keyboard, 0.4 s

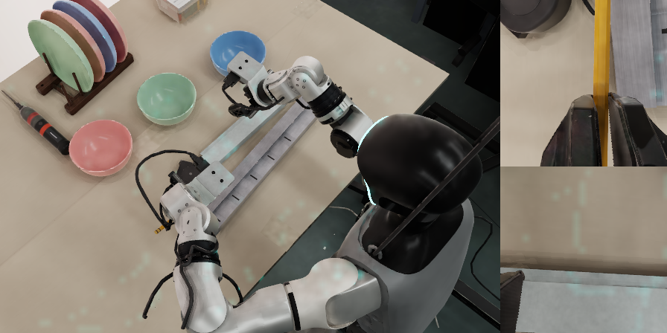R -14 931 709, -49 77 40, 62 -2 78, 71. L -110 930 464, 0 91 42, 66 32 -68, 6. Camera 1026, 0 86 51, 100 0 0

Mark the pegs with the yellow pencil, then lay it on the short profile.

R> d92 r5 w30 e13 L> d47 f19 w100 i10 e2 j2 x6
